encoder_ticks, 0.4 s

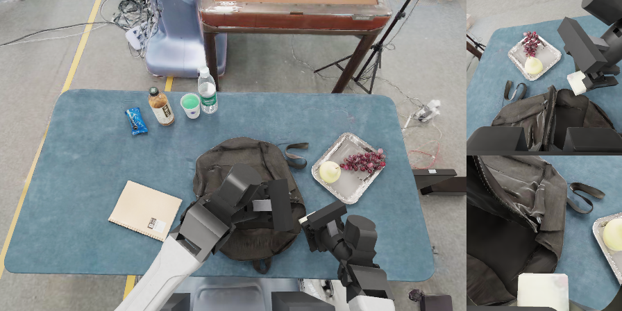R joints -8 66 44 -29 -19 -28, 288 -254 112, 64 24 -73, 43 -90 8, 55. L joints -39 106 112 -51 23 42, 341 -86 265, 26 -72 -65, -96 -10 -27, 8. Camera 206 -7 878, 38 -1 -92, -2 -100 0
1961,2795,2551,1722,1829,1727,55,1599,3251,3322,1468,2309,2521,8

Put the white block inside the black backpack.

2126,2683,2445,1818,1951,1913,44,1599,3251,3322,1468,2309,2521,3
